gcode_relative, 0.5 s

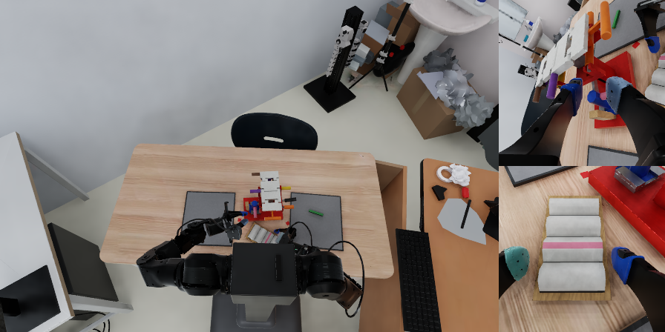R 190 -47 35, 43 76 -49, 87 -50 0, 79. L 247 59 164, 39 -88 -27, -68 -8 -73, 23. Camera -111 17 1246, 47 2 -88, 2 -100 -2

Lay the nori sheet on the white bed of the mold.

T1 G91 G1 X8.7 Y13.0 Z-9.1 A0.1 B0.1 C-0.2 S39.8
T2 G91 G1 X0.0 Y0.0 Z0.0 A0.0 B0.0 C0.0 S23.5
